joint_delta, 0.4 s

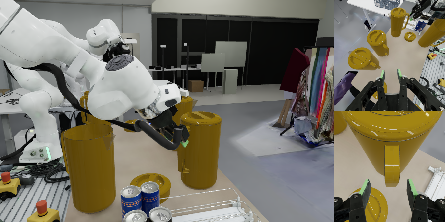R joints 45 -17 -34 -144 23 167 -42, 566 -290 208, 54 34 -77, 54 -84 1, 58. L joints -26 -33 18 -130 -21 123 58, 478 278 377, 34 -51 -79, -84 -55 0, 43. Camera 352 -964 503, 24 93 -26, 97 -25 0

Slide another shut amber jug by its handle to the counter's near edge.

R570534444518572519440460 L500500500500500500500501
